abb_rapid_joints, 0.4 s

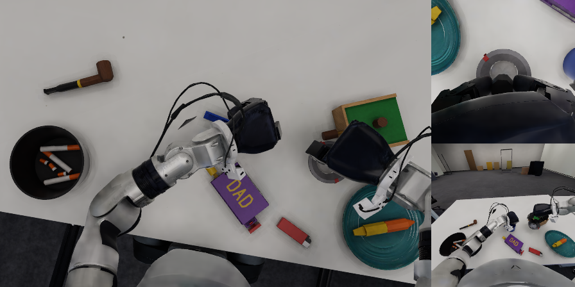R joints -91 -64 124 31 -14 -56 -25, 310 -181 126, -8 -3 -100, 20 98 -5, 23, tips -19 64 119, -20 103 119, -53 46 56. L joints -35 14 -43 18 69 -15 -18, 348 -24 52, 24 9 -97, 30 -95 -1, 20, tips 7 70 123, 12 105 121, 51 52 62. Camera 234 20 751, 10 2 -99, 22 -98 0
T_ROB_R: MoveAbsJ [-90.5,-64.0,123.9,31.4,-14.1,-56.3,-25.2], vmax, fine, tool0;
T_ROB_R: g_MoveTo 23.0;
T_ROB_R: Set_thumb [-19.5,64.4,119.0];
T_ROB_R: Set_index [-19.6,102.9,118.6];
T_ROB_R: Set_middle [-52.7,46.4,55.7];
T_ROB_L: MoveAbsJ [-35.4,13.5,-43.1,17.7,68.7,-14.7,-17.6], vmax, fine, tool0;
T_ROB_L: g_MoveTo 19.8;
T_ROB_L: Set_thumb [6.7,70.0,122.7];
T_ROB_L: Set_index [12.3,105.5,121.2];
T_ROB_L: Set_middle [50.7,51.9,61.7];

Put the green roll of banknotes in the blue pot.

T_ROB_R: g_MoveTo 0.0;
T_ROB_R: Set_thumb [-19.4,64.9,118.7];
T_ROB_R: Set_index [-19.7,103.3,118.6];
T_ROB_L: MoveAbsJ [-36.1,14.4,-39.7,13.8,64.9,-14.2,-23.7], vmax, fine, tool0;
T_ROB_L: g_MoveTo 34.4;
T_ROB_L: Set_thumb [7.6,66.4,123.5];
T_ROB_L: Set_index [12.9,107.8,121.8];
